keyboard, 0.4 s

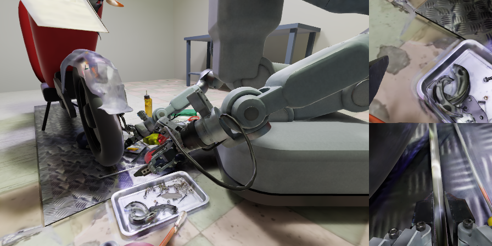R -343 470 899, -76 64 -3, 16 23 96, 12. L -109 270 436, -79 57 20, 25 0 97, 101. Camera 497, 0 33 94, 100 0 0

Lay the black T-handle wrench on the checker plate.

R> d1 f1 w1 z10
